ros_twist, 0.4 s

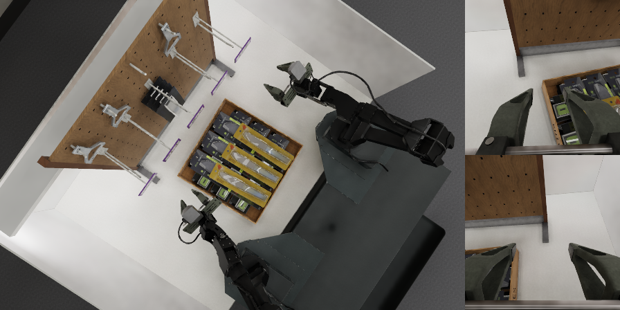R 317 -284 270, 82 4 -57, -1 -100 -9, 69. L 321 206 212, 77 -18 -62, -17 -98 9, 43. Camera 251 54 1436, 3 -4 -100, -82 -57 0

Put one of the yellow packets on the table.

right_twist: {linear: {x: -0.003, y: -0.089, z: -0.001}, angular: {x: 0.01, y: 0.00, z: -0.27}}
right_gripper: {position: 0.069}
left_twist: {linear: {x: -0.041, y: -0.084, z: -0.062}, angular: {x: 0.02, y: 0.16, z: 0.05}}
left_gripper: {position: 0.043}
